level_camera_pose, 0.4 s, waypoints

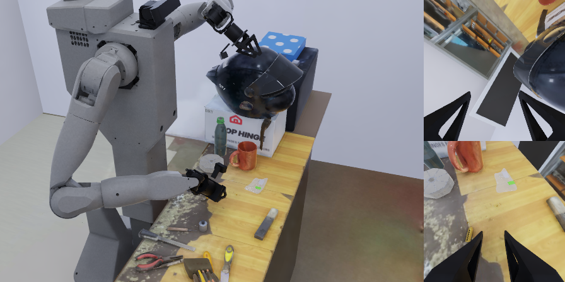R 32 1248 1459, 48 72 51, 73 -1 -68, 42. L 168 773 1718, 74 62 -26, -10 49 87, 89. Camera 1308, 0 56 83, 100 0 0
R508812615548572551573499432042 L542693679574562474490549587089

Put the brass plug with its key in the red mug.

R497812622552570548568500427041
